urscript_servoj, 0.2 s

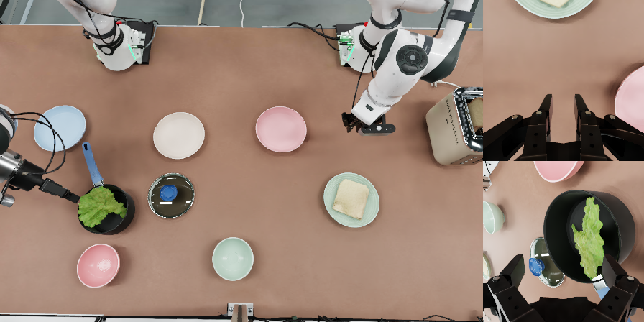R joints -24 23 15 -114 54 135 -28, 653 -512 169, 29 61 -74, -26 -69 -67, 87. L joints -16 -10 -5 -149 -1 139 -21, 405 383 176, 0 0 -100, 2 -100 0, 28. Camera 834 9 1055, -33 0 -94, -1 100 0
servoj([-0.4152, 0.3968, 0.2578, -1.9928, 0.9348, 2.3495, -0.4894]) # right
rq_move(1) # right
servoj([-0.2825, -0.1781, -0.0823, -2.5944, -0.0126, 2.4190, -0.3698]) # left
rq_move(173) # left

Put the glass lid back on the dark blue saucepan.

servoj([-0.3108, 0.3102, 0.2577, -2.0652, 0.7978, 2.4401, -0.2586]) # right
rq_move(174) # left
